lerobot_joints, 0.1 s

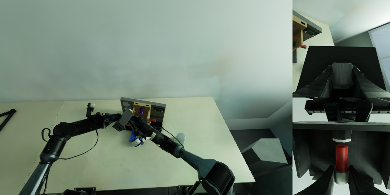R joints 40 87 -48 -22 -58 -74, 291 30 394, 47 81 36, -23 -28 93, 19. L joints -9 71 -68 -70 56 13, 283 80 414, 45 -86 -26, -31 -42 85, 26. Camera -54 -41 936, 66 -3 -75, -3 -100 1
{"right_j1.pos": 40.2, "right_j2.pos": 87.2, "right_j3.pos": -48.1, "right_j4.pos": -21.9, "right_j5.pos": -58.5, "right_j6.pos": -73.6, "right_grip.pos": 20, "left_j1.pos": -8.7, "left_j2.pos": 70.7, "left_j3.pos": -68.1, "left_j4.pos": -69.9, "left_j5.pos": 55.7, "left_j6.pos": 12.8, "left_grip.pos": 26}

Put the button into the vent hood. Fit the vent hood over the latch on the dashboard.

{"right_j1.pos": 40.9, "right_j2.pos": 87.2, "right_j3.pos": -48.5, "right_j4.pos": -21.4, "right_j5.pos": -57.6, "right_j6.pos": -74.3, "right_grip.pos": 0, "left_j1.pos": -8.7, "left_j2.pos": 70.7, "left_j3.pos": -68.1, "left_j4.pos": -69.9, "left_j5.pos": 55.7, "left_j6.pos": 12.8, "left_grip.pos": 0}
